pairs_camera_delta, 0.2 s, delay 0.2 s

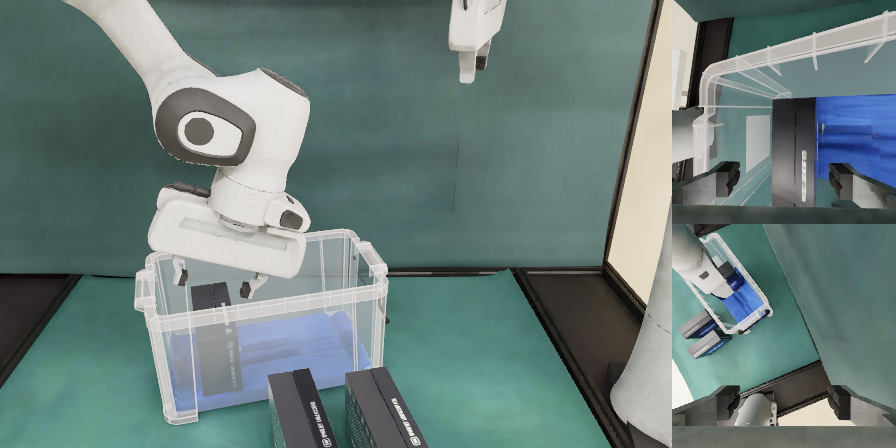R 188 -213 821, 1 90 43, 37 -40 84, 78. L -163 80 813, -36 88 30, 89 23 39, 78. Camera 563, 0 -91 -42

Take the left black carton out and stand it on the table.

R: rotation rx=+0.0 ry=+0.1 rz=+0.0 | L: position x=-2 y=+17 z=+6 rotation rx=-0.1 ry=-0.1 rz=-0.1 grip=+1
